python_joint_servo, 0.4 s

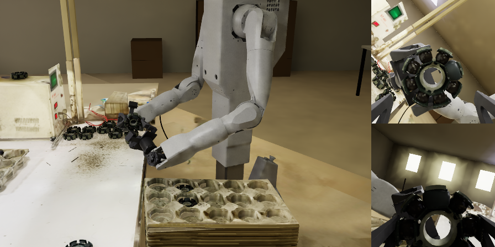R joints -15 -6 18 62 -30 38 78, 562 49 257, 6 92 39, 95 -17 26, 83. L joints 16 24 -27 -61 60 31 83, 559 104 237, 10 -92 37, -57 25 78, 89. Torso joints -130. Base. Head 0 63. Camera 1012 1686 858, -38 -86 -34, -92 40 0
right.servo_j([-0.254, -0.097, 0.321, 1.078, -0.525, 0.656, 1.366])
right.gripper.move(0.083)
left.servo_j([0.279, 0.419, -0.478, -1.059, 1.048, 0.536, 1.454])
left.gripper.move(0.089)
torso.move(-0.130)
base.move(0.000, 0.000, 0.000)
head.move(0.000, 1.098)

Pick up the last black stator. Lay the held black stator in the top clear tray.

right.servo_j([-0.255, -0.096, 0.319, 1.083, -0.530, 0.659, 1.366])
right.gripper.move(0.066)
left.servo_j([0.279, 0.419, -0.478, -1.060, 1.051, 0.536, 1.453])
left.gripper.move(0.090)
base.move(0.000, 0.000, -0.001)
